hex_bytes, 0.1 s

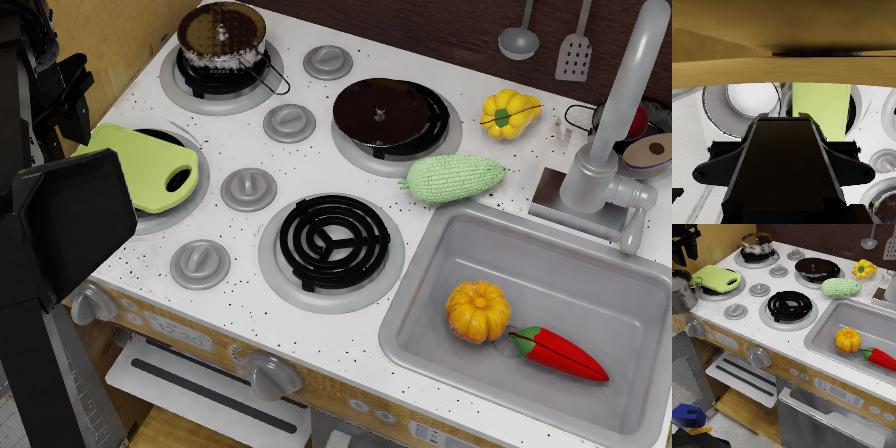R -224 507 465, -2 100 1, 41 -1 91, 27. Camera 672, 0 80 60, 100 0 0

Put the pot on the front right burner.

81180B82780080B7FD89F
